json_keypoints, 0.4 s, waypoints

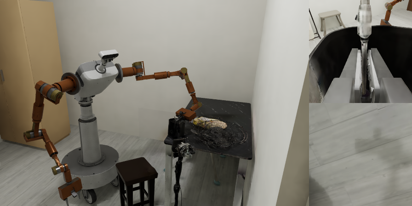R 392 -428 -340, 12 0 -99, 1 -100 0, 84. L 748 352 135, -17 -95 -27, -98 18 -4, 4. Base. Camera 1727 -1078 920, -61 72 -34, 76 65 0
{"right": {"points": [378.0, -428.0, -221.2, 391.8, -375.8, -340.3, 393.2, -479.7, -340.3]}, "left": {"points": [767.7, 465.8, 168.1, 736.1, 354.3, 134.8, 759.5, 349.9, 135.8]}, "base": [0.0, 0.0, 0.000]}

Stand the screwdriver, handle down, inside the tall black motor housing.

{"right": {"points": [378.1, -427.8, -221.2, 392.0, -375.8, -340.4, 393.3, -479.6, -340.3]}, "left": {"points": [767.8, 465.9, 165.6, 738.1, 354.0, 132.3, 757.8, 350.3, 133.1]}, "base": [0.0, 0.0, 0.001]}
